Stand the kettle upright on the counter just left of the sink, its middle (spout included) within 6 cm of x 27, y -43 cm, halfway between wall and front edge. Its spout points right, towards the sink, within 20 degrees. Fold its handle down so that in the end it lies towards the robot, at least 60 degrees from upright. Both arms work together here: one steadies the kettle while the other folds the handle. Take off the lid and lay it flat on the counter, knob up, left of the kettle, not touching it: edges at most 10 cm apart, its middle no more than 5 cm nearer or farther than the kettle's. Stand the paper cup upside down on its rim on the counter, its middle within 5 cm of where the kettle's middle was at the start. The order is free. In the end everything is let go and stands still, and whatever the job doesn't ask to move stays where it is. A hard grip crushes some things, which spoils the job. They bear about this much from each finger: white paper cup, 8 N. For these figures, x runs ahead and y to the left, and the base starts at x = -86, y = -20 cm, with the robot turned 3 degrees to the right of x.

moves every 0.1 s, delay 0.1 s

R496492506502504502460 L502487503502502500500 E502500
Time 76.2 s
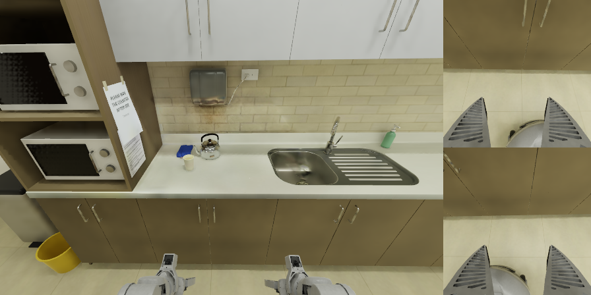C529 R559717344496589545600505500119e552607231 L453714344502587548600498500119e440607229 E500530

R493483513503507504460 L504473506505504499500
R487472521506512508460 L506455508508507498500
R483466526507515510465 L507444508509509498500
R480462528508517511473 L509439509510509498500
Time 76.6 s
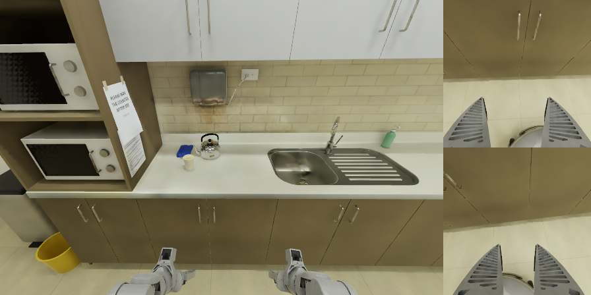C529 R556709350496586551599512488058e546606231 L454701348506583556600497493119e436606224 E500530

R480461529508517511493 L509439509510509498500
R481461529508517511500e477491502 L509439509510510498500
R481461529508516511500e481492501 L507439510510510498500
R485462529508516509500 L508439510510509498500
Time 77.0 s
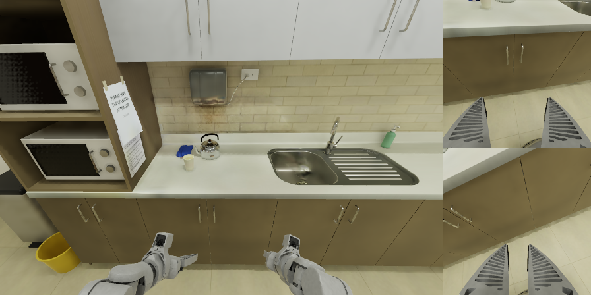C529 R549694361497580560590528468039e534602233 L458676353517573566598496480119e429602218 E500530

R483462529508517510500 L508439510510509498500
R480460530509517511500e484491501 L509439510510509498500
R482460530509516511500e494496498 L508439510510509498500
R488463527508516509500 L509438511511510498500
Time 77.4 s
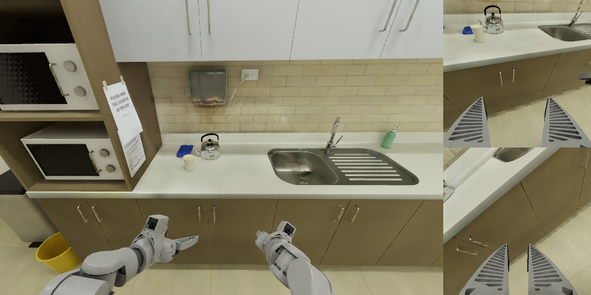C529 R541678373501572570576545453039e526597233 L461651357527563573594497467119e421599216 E500530

R488464527507517509500 L509438511511510498500
R485462529508517510500e497499506 L509448510509508498500
R486462530508517510500e499500509 L507458508507506498500
R488462530508517510500 L504477505504503499500
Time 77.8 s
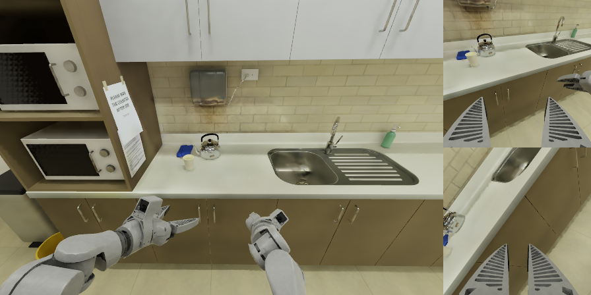C529 R535663384508565575556560443039e524596235 L463630361537552577590499456119e416596217 E500530

R487461531509516510500 L502491503
R485460530509516510500e498499522 L502497501
R486461530508517510500e500500528 L502498500
R489460531508517509500 L502499500
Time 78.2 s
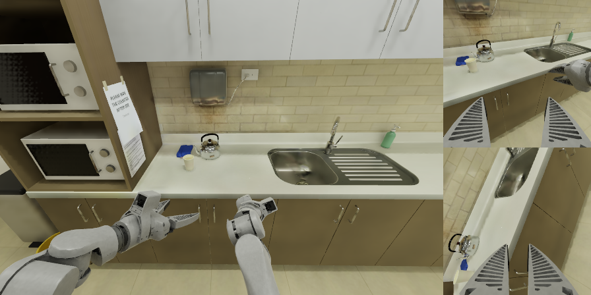C529 R528649395517558579533573440039e522595242 L464626362539550577589500455119e415596218 E500530

R488458532509517509500 L502499500
R484458532509517510500e498491547
R486457532509517510500e500487554
R493462528508514508500
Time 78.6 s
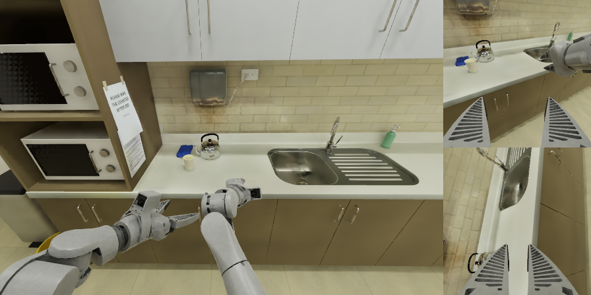C529 R521635405528554580508581442039e521592256 L464626362539550577589500455119e415596218 E500530

R495467524506511506500
R495481513503505503500
R500489507
R501498502
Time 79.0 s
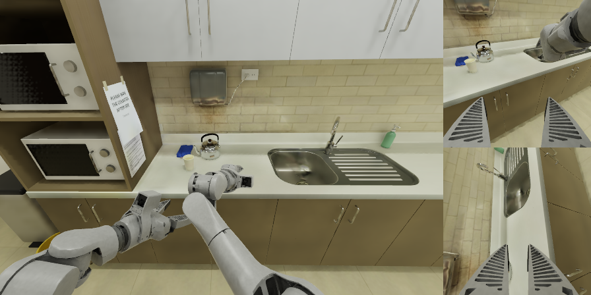C529 R519625412534551579496585448039e519587269 L464626362539550577589500455119e415596218 E500530

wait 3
B505498502
B509497504
B514496505
B518495506
B520494507
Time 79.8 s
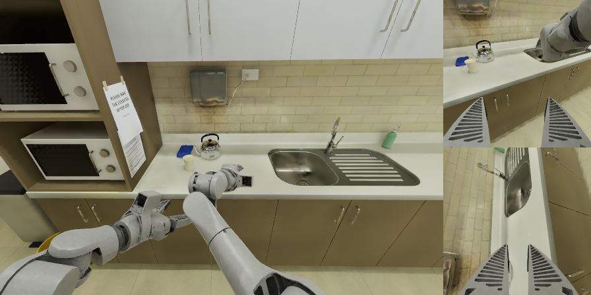C529 R520625413534550579496585448039e520587270 L464626362539550577589500455119e415596218 E500530

B521493508
B522493508
B522493508
B522493507
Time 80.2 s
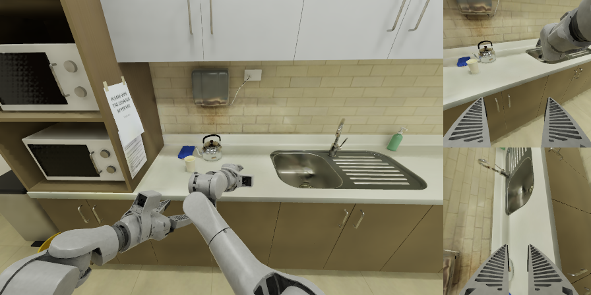C530 R522627411536550578495585448039e518589267 L465628361541550576588500452119e412599219 E500530

B522493507
B522493507
B521493508
B521493508
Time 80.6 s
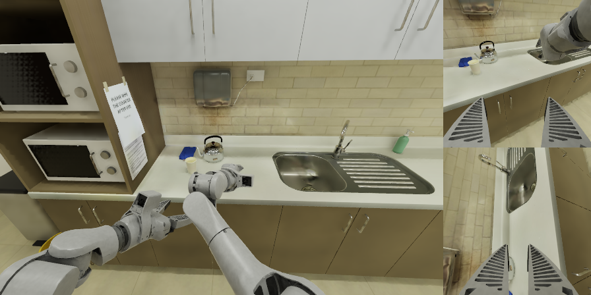C529 R518622414535550579495585448039e515584271 L462623364540550577588500453119e410594221 E500530

B521493508
B521493508
B522493508
B522493508
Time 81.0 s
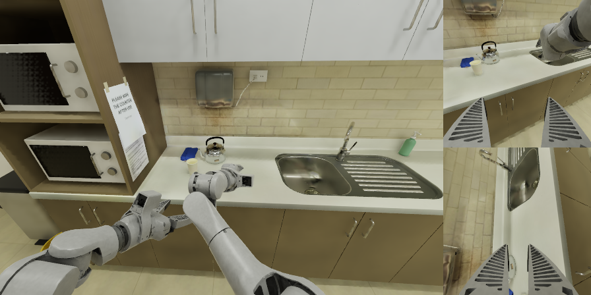C530 R520627413535550579496585448039e518590269 L464629362540550577589500454119e413599219 E500530

B522494508
B522494508
B521494507
B521493507
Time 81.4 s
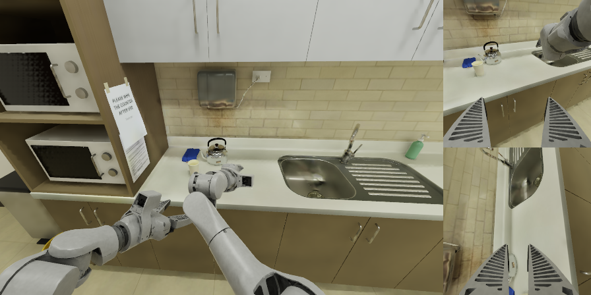C530 R518624412535550579495585448039e516586269 L462625362540550577589500454119e411595218 E500530

B521493507
B521493508
B522493508
B522493508
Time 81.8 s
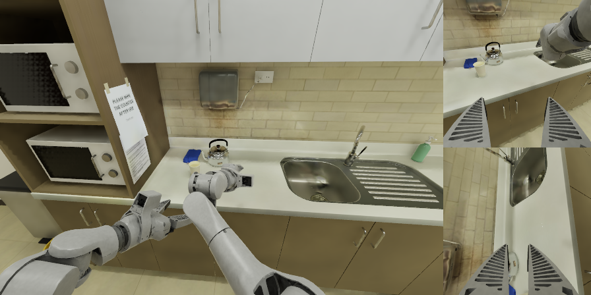C530 R521626413535550579495585448039e519588270 L465627363540550577589500454119e414598220 E500530

B522493508
B522493508
B521493508
B521493508
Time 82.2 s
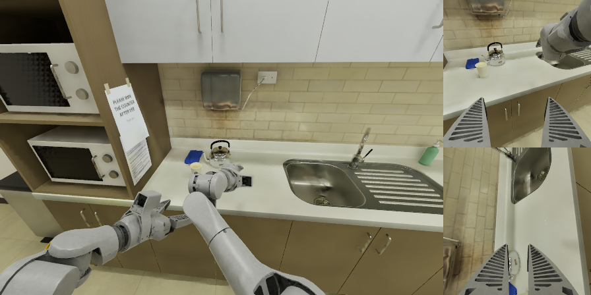C530 R520626414535550579496585448039e519588270 L465627363540550577589500454119e414597220 E500530

B521493508
B521493507
B521493507
B521493508
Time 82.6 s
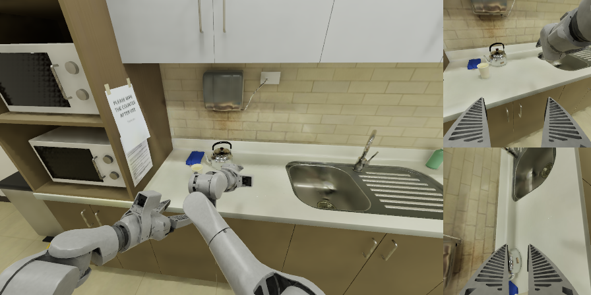C530 R519625415536550579495585448039e516587272 L463626365541550576588500453119e410596222 E500530

B522493508
B522493508
B522493508
B522493507
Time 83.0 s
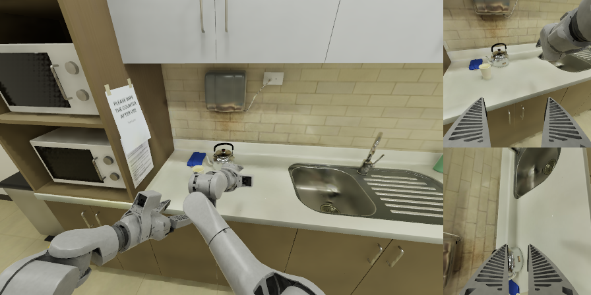C529 R519624411535550579495585448039e517586267 L463625361540550577589500454119e412595217 E500530

B521493507
B521493508
B521493508
B521493508
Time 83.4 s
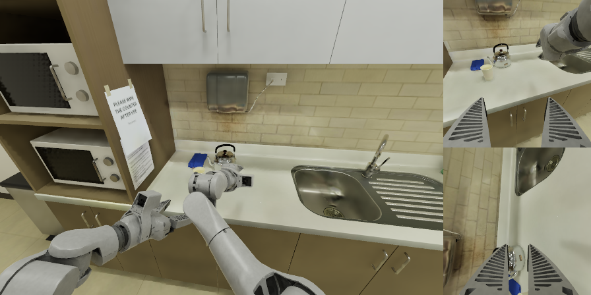C530 R519629413535550579496585448039e518591269 L463630362540550577589500454119e412601218 E500530

B521493508
B521493508
B521493507
B522493507
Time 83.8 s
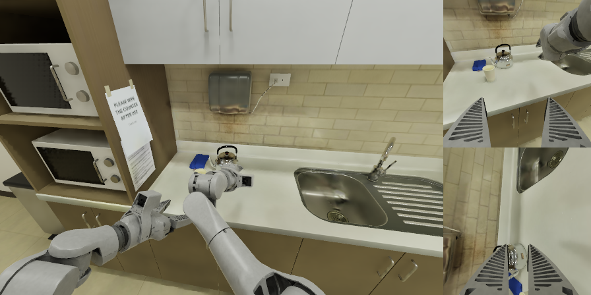C530 R519624412535550579495585448039e516586269 L462625362540550577588500453119e410596219 E500530

B522493507
B522493508
B522493508
B521493508
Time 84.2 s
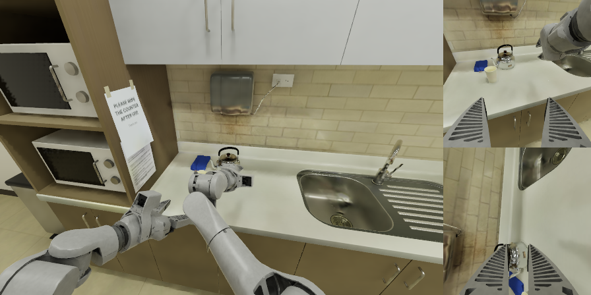C529 R519624414535550579495585448039e517586271 L463625364540550577589500454119e412595220 E500530

B521493508
B521493508
B521493508
B521493508
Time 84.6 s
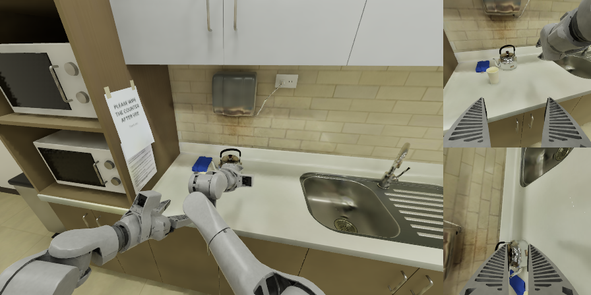C530 R520628411534550579496585448039e520590268 L465629360539550577589500455119e415599216 E500530

B521493508
B521493508
B521493508
B521493507
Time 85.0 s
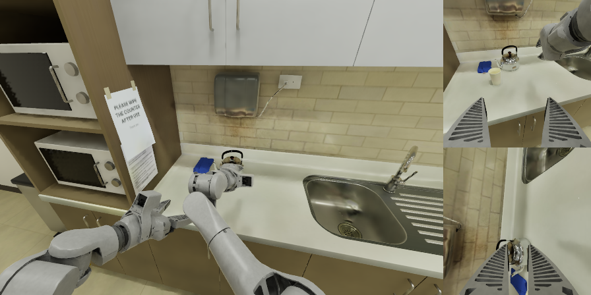C529 R518629413535550579495585448039e517591270 L462630363540550577589500454119e411600219 E500530

B521493507
B521493507
B522493508
B522493508
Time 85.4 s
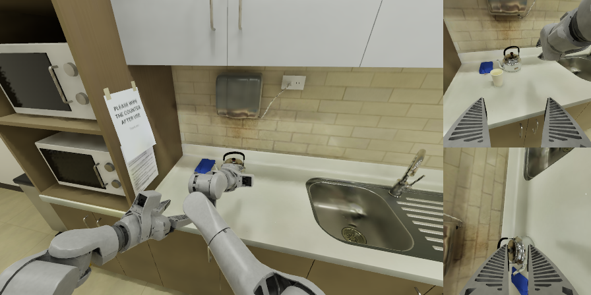C529 R520624414535550579496585448039e519586271 L464625364540550577589500454119e414595220 E500530

B522493508
B521492508
B521492508
B521492508
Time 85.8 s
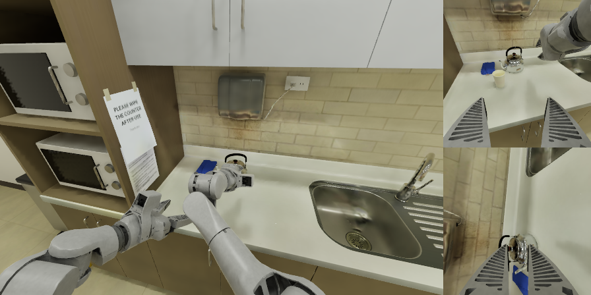C530 R522621413535550579495585448039e519583270 L465622363541550576588500453119e413592220 E500530

B521493508
B521493508
B521493507
B521493507
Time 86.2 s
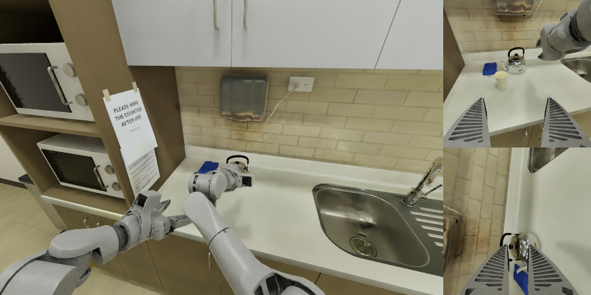C530 R519626407535550579495585448039e517588264 L463627357540550577589500454119e411597213 E500530

B521493507
B521493508
B521493508
B521493508
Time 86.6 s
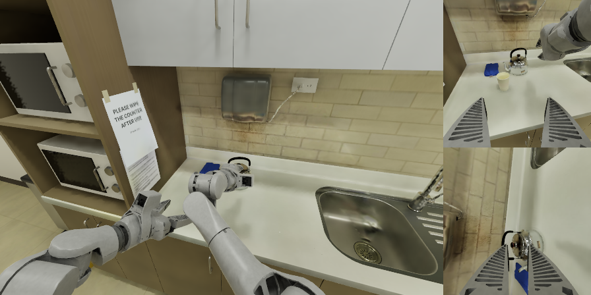C529 R521625414535550579495585448039e519588270 L465627363540550577589500454119e414597220 E500530

B521493508
B521493508
B521493508
B522493508
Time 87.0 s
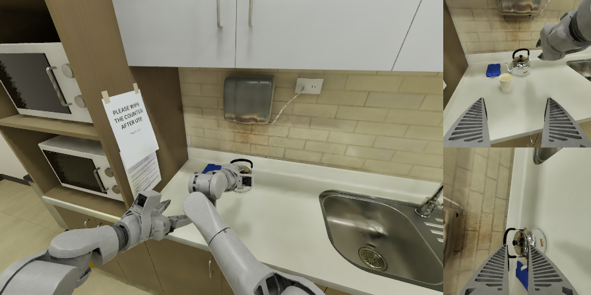C530 R521628417536550579495585448039e518590274 L465629367541550576588500453119e412599224 E500530

B522493507
B522493507
B521493507
B521493508
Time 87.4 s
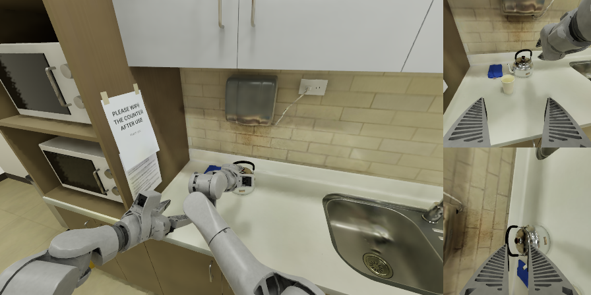C530 R518627414535550579495585448039e516589270 L462628364540550577589500454119e411599220 E500530

B521493508
B521493508
B521493508
B521493508
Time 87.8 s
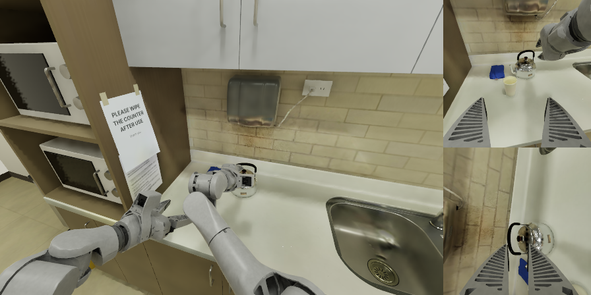C530 R521627416535550579496585448039e520589273 L465628366540550577589500454119e415598222 E500530

B521493508
B521493508
B522494507
B522494507
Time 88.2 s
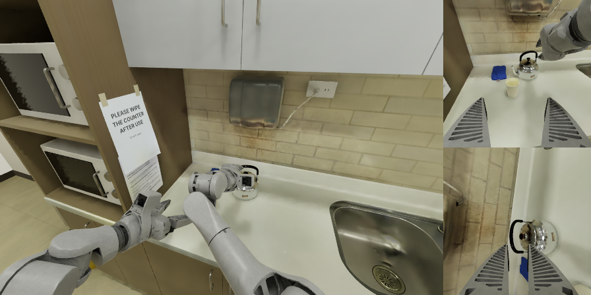C530 R520626412535550579495585448039e518588269 L464627362540550577589500454119e413597219 E500530

B522494508
B522494508
B517496506
B512497503
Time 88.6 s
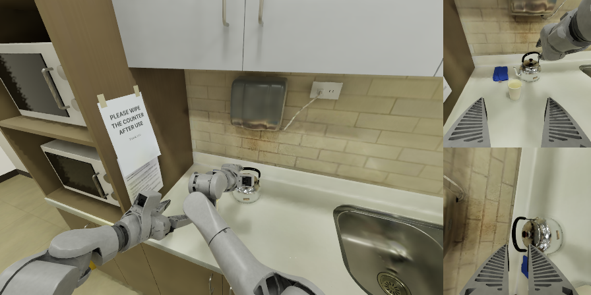C530 R522630411535550579495585448039e519592267 L466631361540550577588500453119e413601218 E500530

B507499502
hold
hold
hold
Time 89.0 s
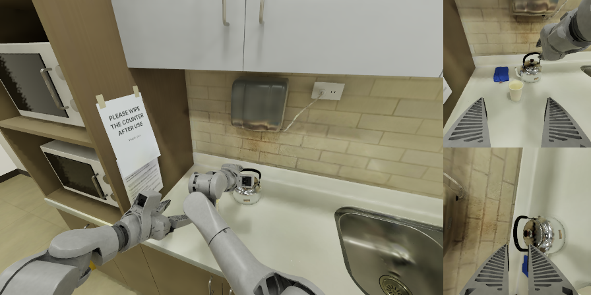C530 R522630410536550579495585448039e519591268 L466631361541550576588500453119e413601217 E500530

hold
R505505510
R510510520
R517514533
R521517542e510485538
R520516543e510480541
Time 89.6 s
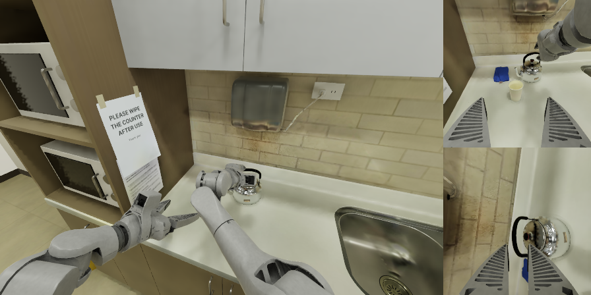C530 R526636419535552578494585447039e520588274 L466631361541550576588500453119e413601217 E500530

R524511542
R518509534
R508507527
R502503518
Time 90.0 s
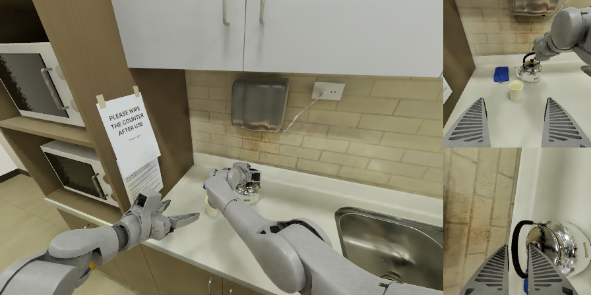C530 R535644433536551578494585447039e522578288 L466631361541550576588500453119e413601217 E500530

R498498512
R499497507501499499461
R498497504501500499461e498490505
R497498502500500500480
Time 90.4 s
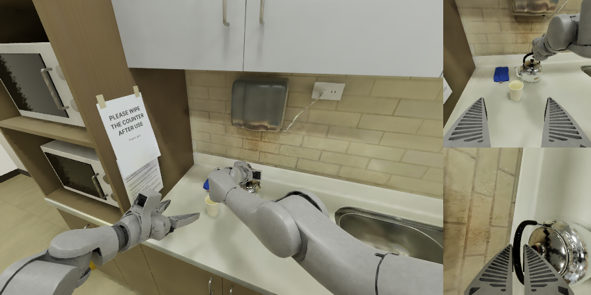C530 R536644436536550579495585448017e521569295 L466631361541550576588500453119e413601217 E500530

R497499501500500500488e499495502
R498499501500500500488
R498499501500500500488
R498499501
